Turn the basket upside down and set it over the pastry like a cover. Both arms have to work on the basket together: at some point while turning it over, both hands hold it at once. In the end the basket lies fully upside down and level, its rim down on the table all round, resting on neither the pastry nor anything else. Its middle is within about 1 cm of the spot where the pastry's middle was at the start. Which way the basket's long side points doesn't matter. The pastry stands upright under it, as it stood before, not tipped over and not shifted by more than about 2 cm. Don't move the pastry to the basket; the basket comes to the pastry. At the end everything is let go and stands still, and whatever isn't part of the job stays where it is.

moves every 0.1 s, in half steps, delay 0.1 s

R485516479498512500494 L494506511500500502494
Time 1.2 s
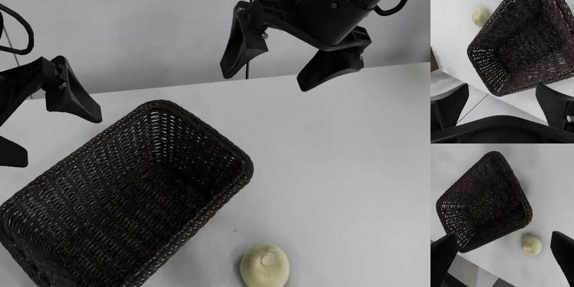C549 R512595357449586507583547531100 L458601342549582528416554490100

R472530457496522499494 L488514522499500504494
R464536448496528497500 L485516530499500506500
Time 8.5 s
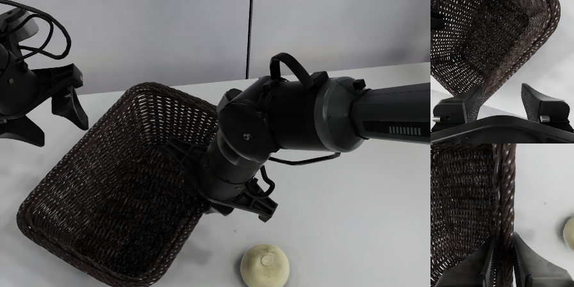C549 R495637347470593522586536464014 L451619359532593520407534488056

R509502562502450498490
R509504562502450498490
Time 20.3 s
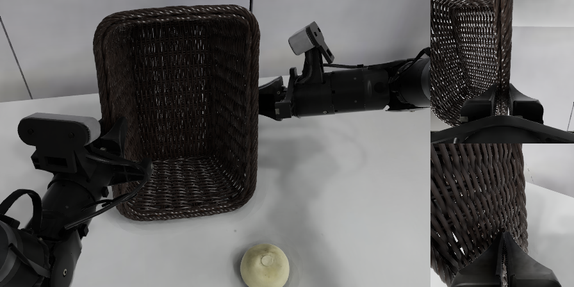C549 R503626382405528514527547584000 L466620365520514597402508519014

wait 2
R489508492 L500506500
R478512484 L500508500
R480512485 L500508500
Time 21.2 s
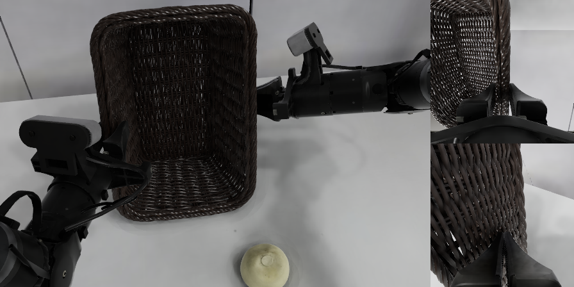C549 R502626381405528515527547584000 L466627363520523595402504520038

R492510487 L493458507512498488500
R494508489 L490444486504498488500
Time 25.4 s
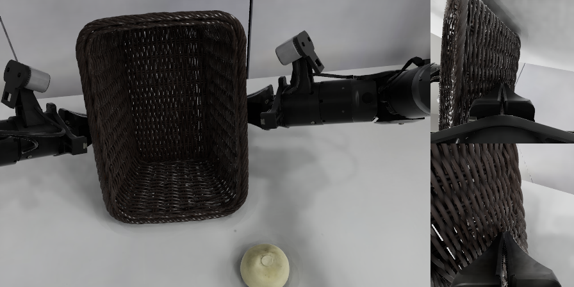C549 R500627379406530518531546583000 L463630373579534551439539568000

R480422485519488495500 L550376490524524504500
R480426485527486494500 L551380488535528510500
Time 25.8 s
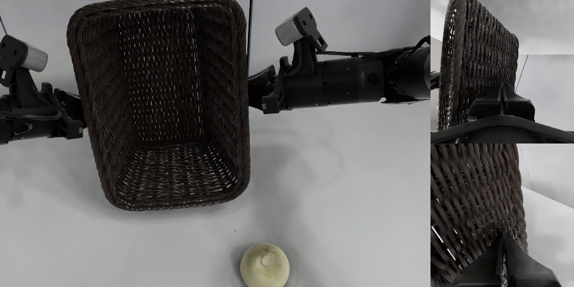C549 R500617379407532519530535588000 L463621374578536550439527575000

R479464477542480490500 L560416477550538516500
R480468471542480490500 L565418472550538516500
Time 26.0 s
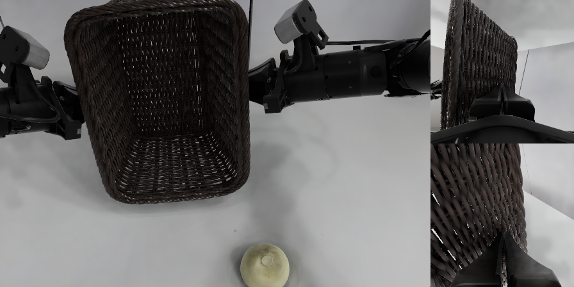C549 R500615379408533520529524593000 L463619373578537550442515580000

R484476463540480490500 L572420467550540516500
R486482459538480490500 L577422463550540514500
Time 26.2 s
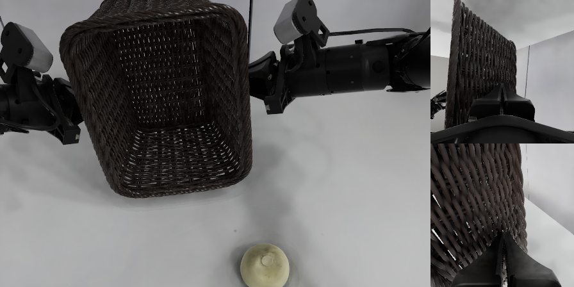C549 R500612378408534521526512596000 L464618373578538549446502584000

R489486454538480490500 L582426454548542514500
R492488450538480490500 L585430447546544513500
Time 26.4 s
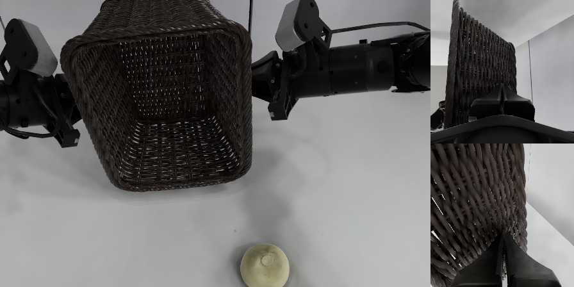C549 R501612376409536521523501597000 L464617372578539549452488587000

R492488446538480490500 L590432441547546511500
R494486446540480492500 L595432436547548509500
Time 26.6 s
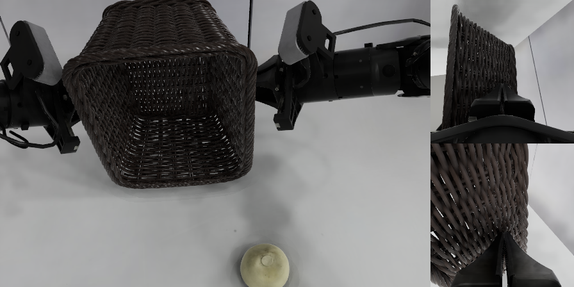C549 R502612372410538522519490598000 L465617370578541548459476588000

R498484445540482492500 L600434431545548509500
R502482446540482492500 L603434427545550507500
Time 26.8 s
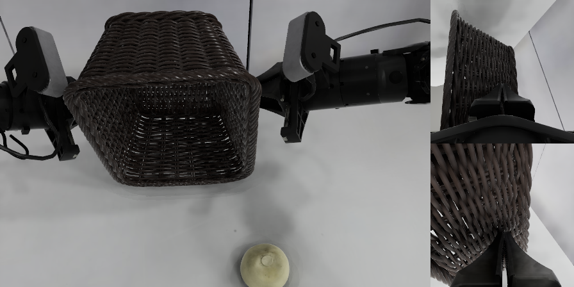C549 R504612368411539522514479597000 L467616368578542547468463587000

R506482446538484492500 L605434421543550507500
R508480447537484494500 L608434418544552505500
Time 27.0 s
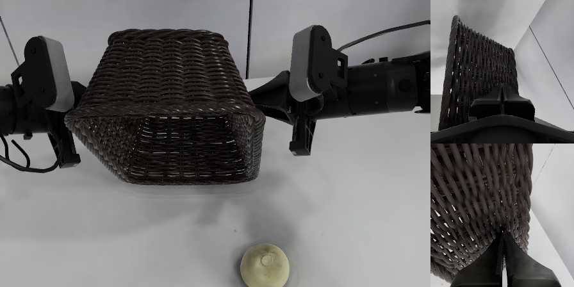C549 R505611364411540523510468594000 L470616365579543544478453585000

R513482445537484494500 L600434418542550505500
R513484441538482492500 L600434418542550503500
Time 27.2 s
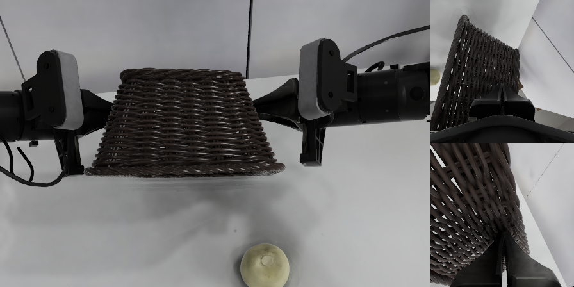C549 R508610361412541525505458590000 L473616361580544542489443582000

R514484439538482492500 L598436418542550503500
R517484442538482492500 L594438419542548503500
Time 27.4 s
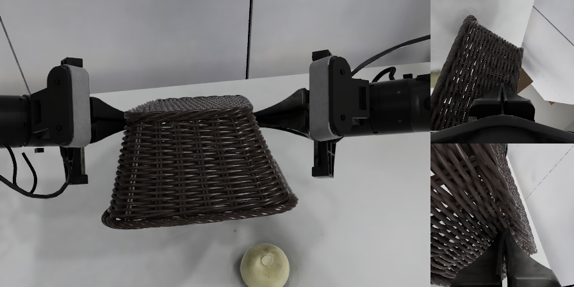C549 R510610356413543525499448585000 L476616358581545539499435576000

R519486442540484492500 L594438418542548501500
R519486442538484492500 L594438416542548501500
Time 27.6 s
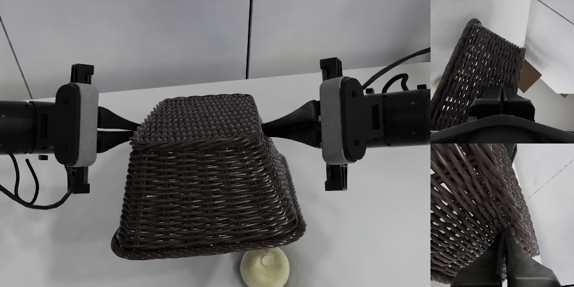C549 R512609351414544526494439579000 L478616354581546536510428569000

R521488443538484492500 L592440417543548499500
R521488445538484490500 L590440419541548496500
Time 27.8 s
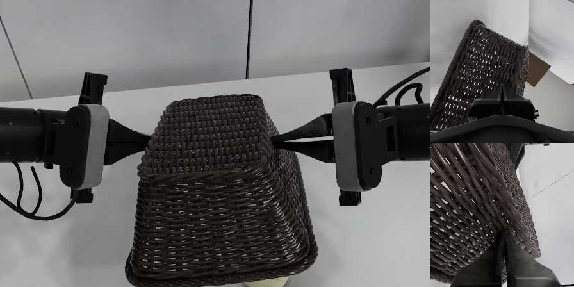C549 R515609347415544528488431572000 L481616350581547533521422560000

R521490447538482490500 L589440421541548496500
R520494449538482490500 L587440423541546494500
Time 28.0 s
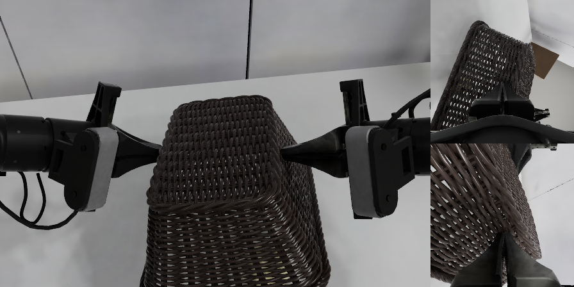C549 R517609342416545530482425563000 L484617346582548530530418549000

R520496450538482490500 L585442424541546494500
R518500452536482489500 L580444428540544492500
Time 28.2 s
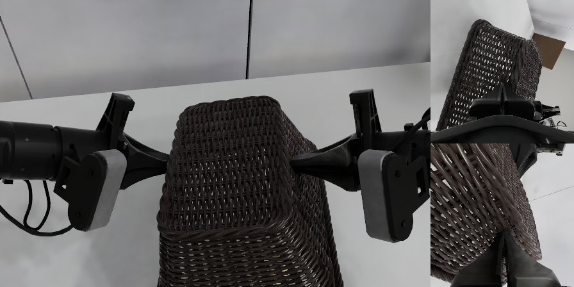C549 R519609339417546531476419554000 L487618342582549528538415537000

R510498465525484494500 L572440442528536488500
R507498471523484494500 L567440448526534486500
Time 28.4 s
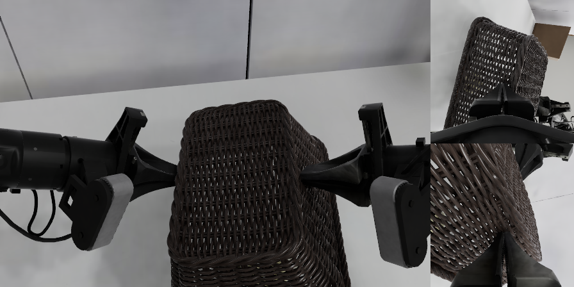C549 R521610336418547532470416545000 L489619339583550525544414527000

R506498473521484495500 L565440449525532486500
R506498473523486495500 L565442447525534486500
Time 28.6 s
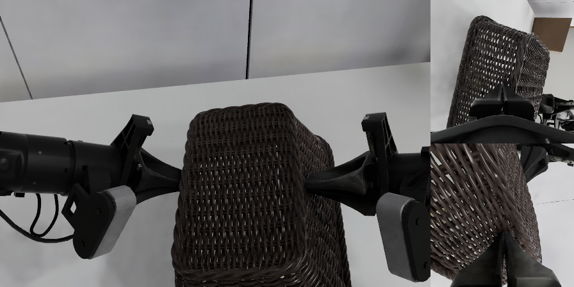C549 R522611334418548532466415539000 L490619338583550525547414519000

R501494482514490498500 L560440453517528484500
R500494486514490500500 L557440456517528484500
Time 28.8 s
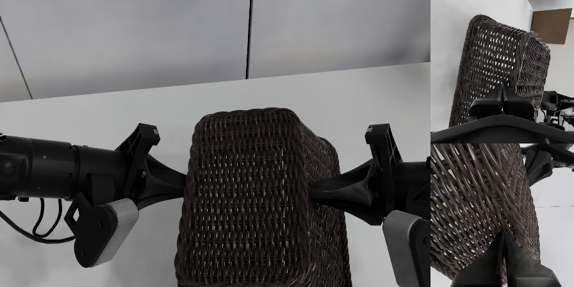C549 R523612331418548532462414533000 L491619337583551523549414512000

R502494488514490498500 L557444456519528485500
R504496486519488497500 L558446452521532485500
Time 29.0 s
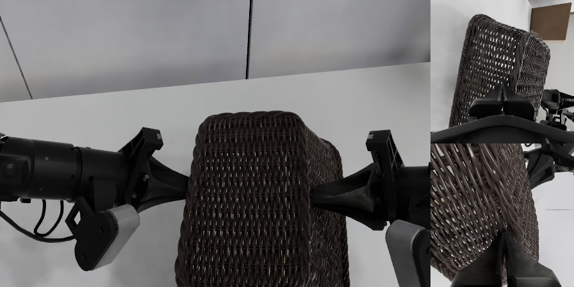C549 R523612330419548532460413528000 L492619337583551523551414507000

R502494488516490499500 L556446454519530485500
R502496490523486495500 L551448459524532488500
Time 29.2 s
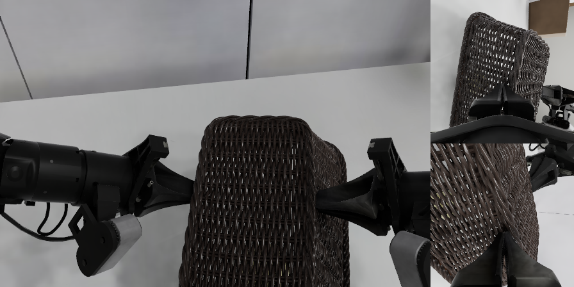C549 R524613329419549532456413523000 L493620335583551522552415500000

R501496492530482490500 L551450459530538489500
R501494496523486494500 L549450461524532488500
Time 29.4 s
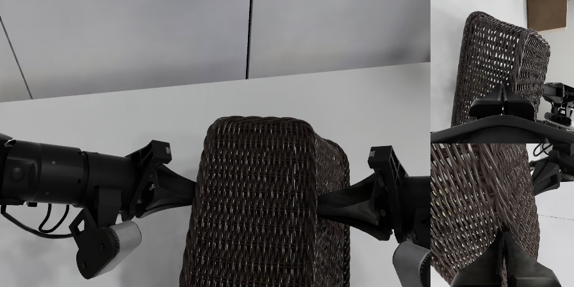C549 R524613328419549532453413514000 L493620335583551521554416491000

R500492500512494500500 L547448461513526484500
R499490504 L546448463505522483500
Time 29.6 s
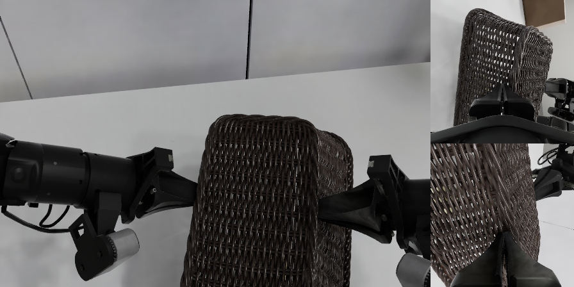C549 R524613327419550531450414507000 L493620335583551521554418485000

R499490506 L544448464501520482500
R499488506 L544448464499518482500
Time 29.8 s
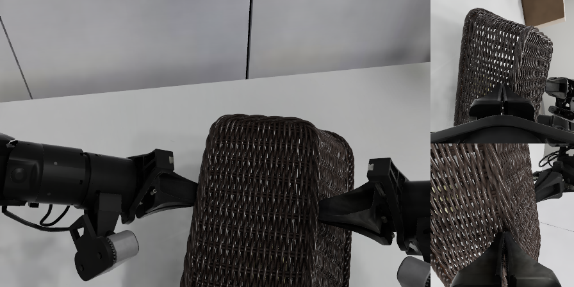C549 R524614327419550531450414507000 L494620335583551521555418484000

R499488506 L544448464499518482500
R499488506499502506500 L544448464499518482500
R499490506499502506500 L544448464499518482500
R499490508499502506500 L544448464499518482500
R507512509491506509500 L550464467491514480500
R512534512482512511500 L557480470481510477500
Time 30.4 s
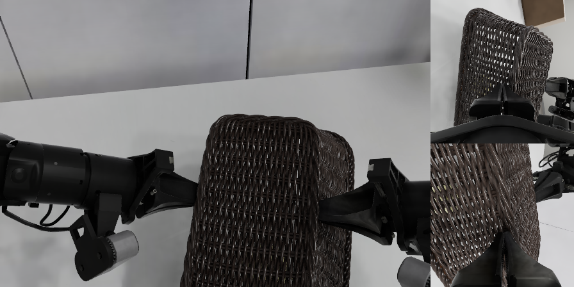C549 R524614327419550531450414507000 L494620335583551521554418484000

R518550517473516516500 L565486476471504475500
R521550520469520519500 L568486480464498474500
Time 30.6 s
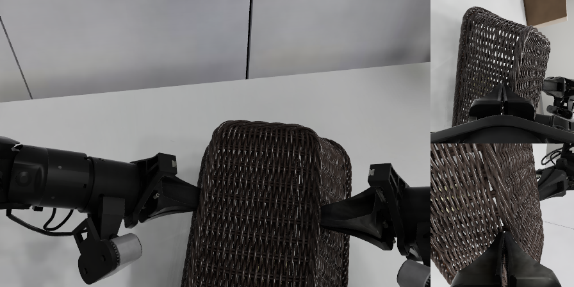C549 R526620328420551531451414515000 L495624334584552519554416490000

R517546519471518520500 L567482484466496474500
R512538514477514521500 L565478486474498474500
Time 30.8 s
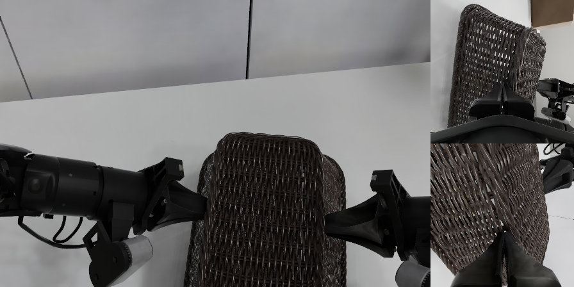C549 R528625329421552531454415525000 L497627334584552518553415501000

R504528511483510520500 L559476487480502475500
R497518506491506517500 L555474486487506478500
